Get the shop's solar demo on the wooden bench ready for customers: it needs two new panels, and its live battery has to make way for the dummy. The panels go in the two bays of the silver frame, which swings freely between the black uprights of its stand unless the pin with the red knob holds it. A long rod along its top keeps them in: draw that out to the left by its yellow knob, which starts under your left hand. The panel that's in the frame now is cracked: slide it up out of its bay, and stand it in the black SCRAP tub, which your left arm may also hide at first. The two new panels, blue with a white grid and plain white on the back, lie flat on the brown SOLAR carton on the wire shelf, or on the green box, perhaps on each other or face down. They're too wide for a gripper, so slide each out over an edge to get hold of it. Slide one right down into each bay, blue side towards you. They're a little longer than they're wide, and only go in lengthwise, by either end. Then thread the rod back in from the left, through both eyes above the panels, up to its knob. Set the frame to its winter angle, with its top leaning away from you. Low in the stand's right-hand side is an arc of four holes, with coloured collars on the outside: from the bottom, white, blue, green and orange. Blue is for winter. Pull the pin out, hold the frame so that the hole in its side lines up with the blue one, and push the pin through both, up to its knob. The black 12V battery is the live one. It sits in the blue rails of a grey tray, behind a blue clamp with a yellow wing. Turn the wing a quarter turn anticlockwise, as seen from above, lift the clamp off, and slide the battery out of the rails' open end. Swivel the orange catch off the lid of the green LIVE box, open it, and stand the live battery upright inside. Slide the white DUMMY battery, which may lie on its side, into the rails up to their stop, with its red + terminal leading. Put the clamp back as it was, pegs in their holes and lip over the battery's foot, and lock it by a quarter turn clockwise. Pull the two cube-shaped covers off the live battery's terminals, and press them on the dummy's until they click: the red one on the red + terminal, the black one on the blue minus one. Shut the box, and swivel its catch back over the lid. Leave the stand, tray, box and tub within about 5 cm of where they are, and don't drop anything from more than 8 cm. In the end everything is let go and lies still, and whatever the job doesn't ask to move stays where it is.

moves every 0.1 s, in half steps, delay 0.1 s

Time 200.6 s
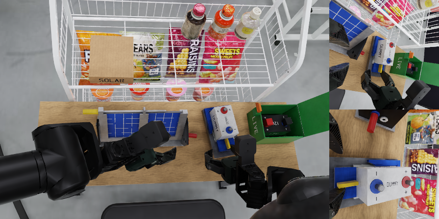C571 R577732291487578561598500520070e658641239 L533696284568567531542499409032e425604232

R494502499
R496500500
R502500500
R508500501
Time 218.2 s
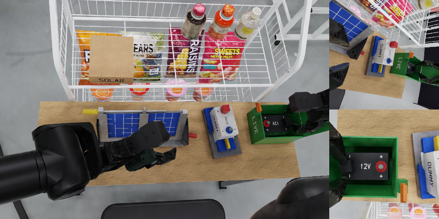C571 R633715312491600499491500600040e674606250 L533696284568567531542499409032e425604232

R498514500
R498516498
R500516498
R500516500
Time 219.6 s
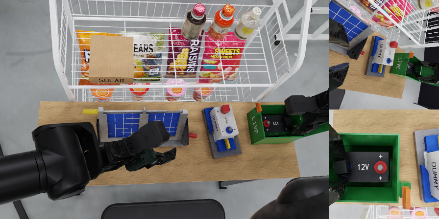C571 R633720312492600499491500600027e672608251 L533696284568567531542499409032e425604232

R500500500500500500488
R500500500500500500488
R500500500500500500488
R500490500
R500480500
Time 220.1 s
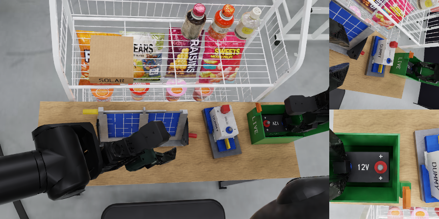C571 R633720312492600499491500600022e672608251 L533696284568567531542499409032e425604232

R500474500
R500476502
R500472502
R498468504
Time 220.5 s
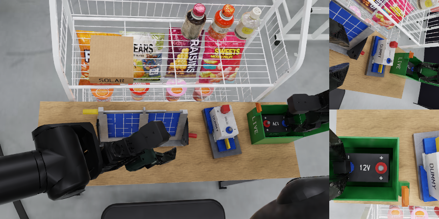C571 R633716311492600498491501600022e673606250 L533696284568567531542499409032e425604232

R495452506
R494440503
R484450505
R472466501
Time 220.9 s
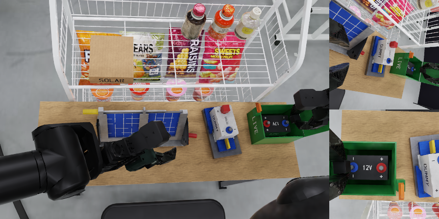C571 R633707311492600498491501600022e675604248 L533696284568567531542499409032e425604232

R448484493
R428492492
R439496490
R443498491
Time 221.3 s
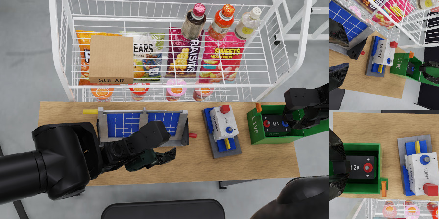C571 R625705310492600499491501600022e674604251 L533696284568567531542499409032e425604232

R437502488
R421500485e473534528
R451498492e483526513
R449500489
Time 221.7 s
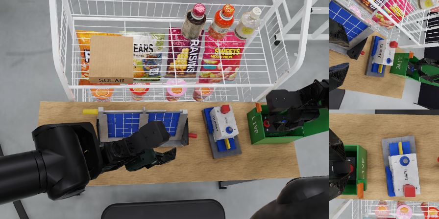C571 R611705308492600499491500600022e669609256 L533696284568567531542499409032e425604232

R441502491
R421500485
R451500490
R451500492
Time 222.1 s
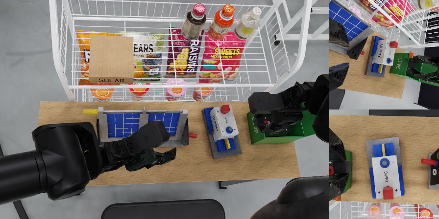C571 R600706306492600499491500600022e663613261 L533696284568567531542499409032e425604232

R443500491
R435500488
R453500490
R463502493
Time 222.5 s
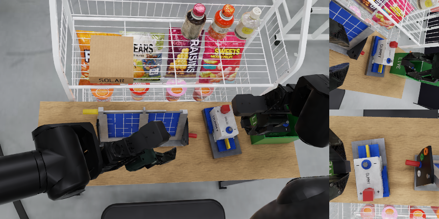C571 R590706304492600499491500600022e657617266 L533696284568567531542499409032e425604232

R468504493
R476504496
R488510499
R494514501
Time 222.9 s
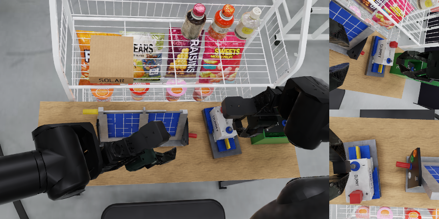C571 R583707302492600499490500600022e652620268 L533696284568567531542499409032e425604232

R498516500
R498514500
R496514500
R496514500
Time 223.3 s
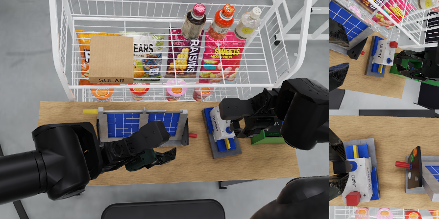C571 R583710302492600499491500600022e652621268 L533696284568567531542499409032e425604232

R498510500
R500504500
hold
hold
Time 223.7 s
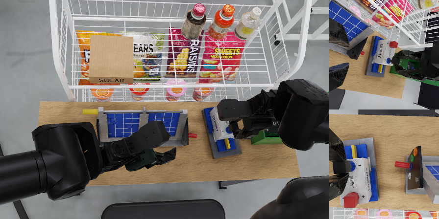C571 R582712302492600499491500600022e651622268 L533696284568567531542499409032e425604232

hold
R498504502
R498506502
R500512502
R502516500
R502518498
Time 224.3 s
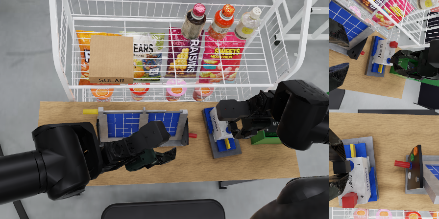C571 R582713302492600499491500600022e650623268 L533696284568567531542499409032e425604232

R500516500
R500512500
R502512500
R502514500
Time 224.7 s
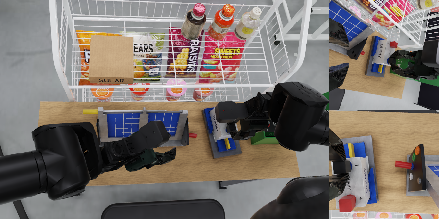C571 R582716302492600499491500600022e650624267 L533696284568567531542499409032e425604232

R502512500
R500506500
R500506500
R500506500
R500504500
R500504500
R500504500
R500504500
R500504500
R500504500
R500504500
R500504500
R500504500
R500504500
R500502500500500500514
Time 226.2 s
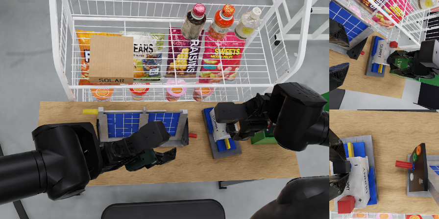C571 R582717302492600499491500600022e650625267 L533696284568567531542499409032e425604232

R500502502500500500510
R500472500500500500507
R502444500
R504440504502500504500
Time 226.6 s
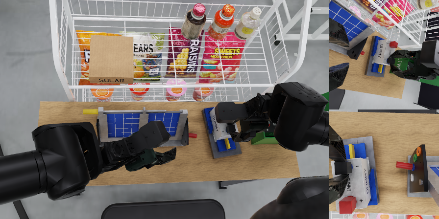C571 R583715302492600498491501600030e651624267 L533696284568567531542499409032e425604232

R510452505501500506500
R526460504499500510500
R535462507499500514500
R566452508498502520500
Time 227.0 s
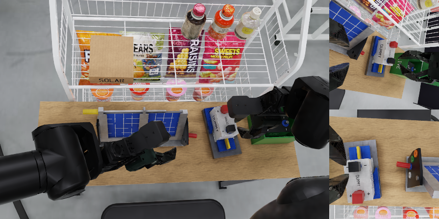C571 R585707302488599498491500600030e656619265 L533696284568567531542499409032e425604232

R584442504498500528500
R597438511499502530500
R593440510497502530500
R599440513498502528500
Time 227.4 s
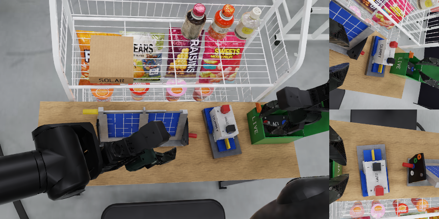C571 R600696303469595497490500600030e674608249 L533696284568567531542499409032e425604232

R603440513499502528500
R601442513499502528500
R603442513498504528500
R589452514498504524500
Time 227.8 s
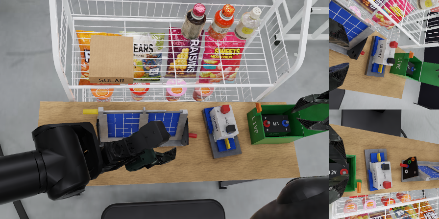C571 R621682305447584494490500600030e682596234 L533696284568567531542499409032e425604232

R579462513498504518500
R570466508498502518500
R548480506499502512500
R550490506499502512500
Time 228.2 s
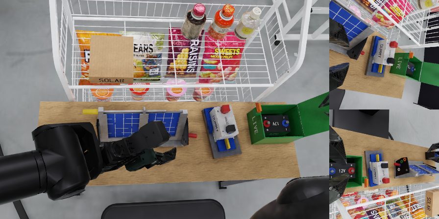C571 R636674307435576494491500600030e682595232 L533696284568567531542499409032e425604232

R558488505498500520500
R574492507498504518500
R552498507499504512500
R540508506499502510500
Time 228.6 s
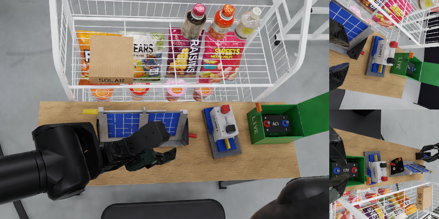C571 R646672308426567494492500600030e681599235 L533696284568567531542499409032e425604232

R536512503499500510500
R538516503499502508500
R532512505499502506500e484538517
R524510502499502506500e487534513
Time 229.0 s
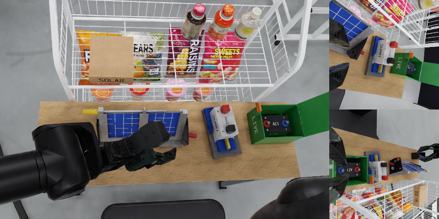C571 R653674308421562493491500600030e678605240 L533696284568567531542499409032e425604232

R518504504
R518504502500500504500
R514502503
R514504505502502504500
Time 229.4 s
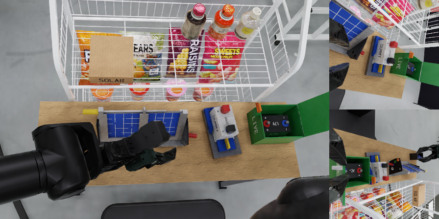C571 R656676308419559493491501600030e675611243 L533696284568567531542499409032e425604232

R516500505502502504500
R510500503
R506496505
R502494502
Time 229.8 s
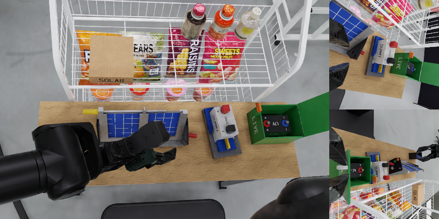C571 R658677308418557493492501600030e673614246 L533696284568567531542499409032e425604232

R500494504
R500494504
R500496502
R500496502
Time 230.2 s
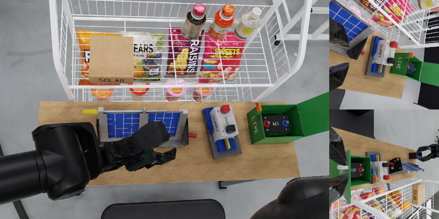C571 R659677308418557493492501600030e673614246 L533696284568567531542499409032e425604232

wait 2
R494510501
R490518501
R488522499498498502500
R496516496
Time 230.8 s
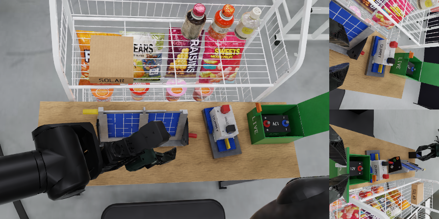C571 R657678309418557493492500600030e672615246 L533696284568567531542499409032e425604232

R496514498
R498512498
R492516497
R492518497
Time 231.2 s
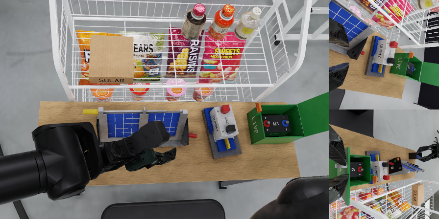C571 R656680309418556493491500600030e671617248 L533696284568567531542499409032e425604232

R494518495
R496514496
R500508496
R500506498
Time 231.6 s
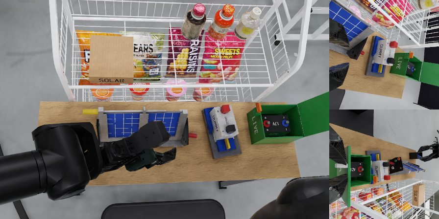C571 R655682309418556493492500600030e670618248 L533696284568567531542499409032e425604232

R500504498
R500504496
R500504496
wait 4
R500500500500500502477
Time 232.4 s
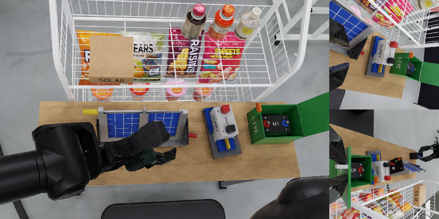C571 R655683309418556493492500600030e670618248 L533696284568567531542499409032e425604232

R500500500500500502477
R500500502500500500484
hold
R472492498501500492500
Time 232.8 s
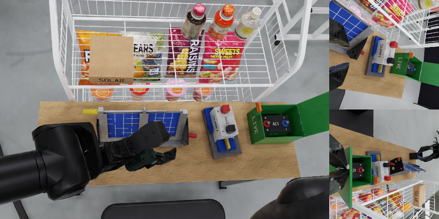C571 R655683309418556493491501600008e670617247 L533696284568567531542499409032e425604232

R442486495504500482500
R439486490503496488500
R429492490501494490500
R428500492499498484500
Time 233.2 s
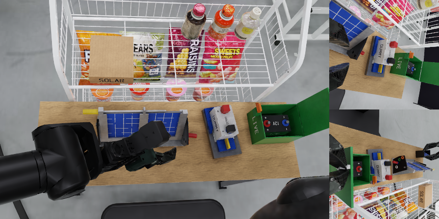C571 R648682309423563495493499600008e678608240 L533696284568567531542499409032e425604232

R443498491501498488500
R438506492501496488500
R434514492500498482500
R444512493501498488500
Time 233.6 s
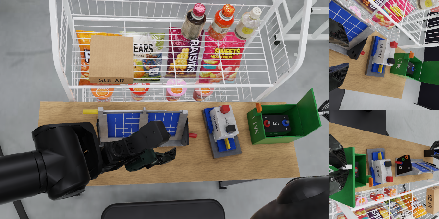C571 R635684307432573495493500600008e681600235 L533696284568567531542499409032e425604232

R448516493501498488500
R442528495502498482500
R450524496501498486500
R454528496501498488500
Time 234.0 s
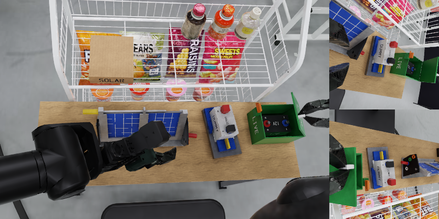C571 R626689306442581496493500600008e681599235 L533696284568567531542499409032e425604232

R450542496501498484500
R456534496501498488500
R466534497501498488500
R468542497501498486500
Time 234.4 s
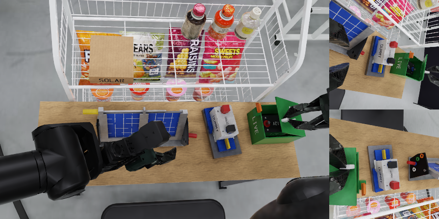C571 R618696306451587496493500600008e680602237 L533696284568567531542499409032e425604232

R468542497501498486500
R480522498501500494500
R484518499500500496500
R486522499499500494500
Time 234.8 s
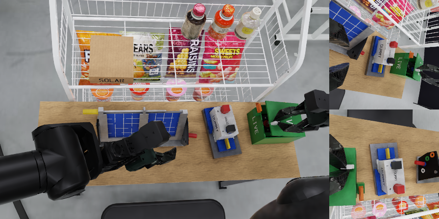C571 R615704305458591497493500600008e678606241 L533696284568567531542499409032e425604232

R486524499501498494500
R488518499500498496500
R488516499500500496500e492520503
R488514499e492520503
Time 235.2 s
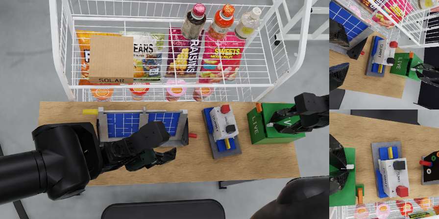C571 R614708305463593497492500600008e676608242 L533696284568567531542499409032e425604232

R488512499500498498500
R488514499498498498500
R488512499498500498500
R490506501
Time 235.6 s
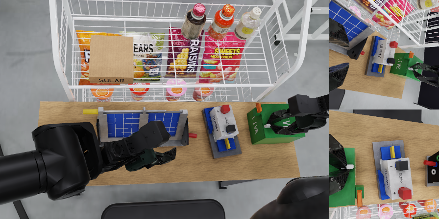C571 R613711305466594497492500600008e675611243 L533696284568567531542499409032e425604232

R490502499
R492500499
R492500499
R492500499
R492500499
R492500499
R492500499
R492500499
R492500499
R494500499
R494500499
R494500499
R496500500500500502522
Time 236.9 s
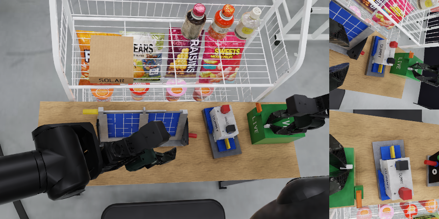C571 R613711305466594497493500600008e675612243 L533696284568567531542499409032e425604232

R500498500500500500522
R508482501500502498517
R506464501500500498507
R499464508
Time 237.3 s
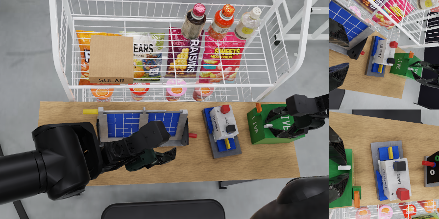C571 R612710305466594497493501600028e675611243 L533696284568567531542499409032e425604232

R495476512500498498500
R484488519501494494500
R473492528503490490500
R461496537503486486500
